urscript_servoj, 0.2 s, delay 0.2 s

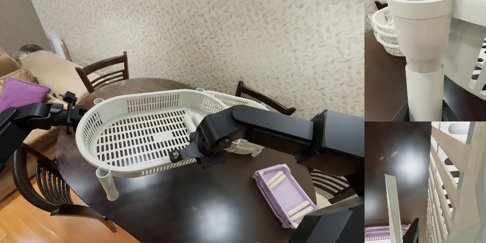R joints -124 48 117 -113 -90 42 75, 357 -210 337, 18 -5 -98, 96 22 16, 12. L joints 68 -34 -56 55 76 -67 -31, 561 124 301, 14 -95 -29, -99 -14 -1, 26. Camera 103 -52 776, 67 -20 -71, -15 -98 14
servoj([-2.1725, 0.8398, 2.0360, -1.9676, -1.5766, 0.7411, 1.3108]) # right
rq_move(224) # right
servoj([1.1793, -0.6014, -0.9697, 0.9664, 1.3202, -1.1679, -0.5480]) # left
rq_move(187) # left

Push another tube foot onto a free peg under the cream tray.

servoj([-2.1735, 0.8403, 2.0360, -1.9688, -1.5766, 0.7421, 1.3111]) # right
rq_move(255) # right
servoj([1.0900, -0.5499, -0.8352, 0.9241, 1.1966, -1.2198, -0.3472]) # left
rq_move(255) # left
